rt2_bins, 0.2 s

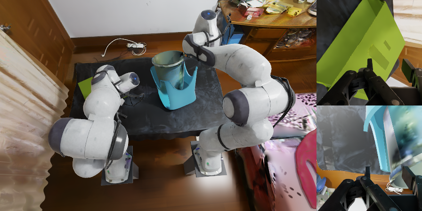R 563 -236 1072, 26 -2 -97, -5 100 -3, 56. L 413 346 942, 31 63 -71, 22 68 70, 52. Camera -197 42 1842, 46 -3 -89, -7 -100 0

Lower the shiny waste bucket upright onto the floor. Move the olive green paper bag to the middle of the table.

0 143 137 123 127 131 129 94 126 129 107 150 125 113 104
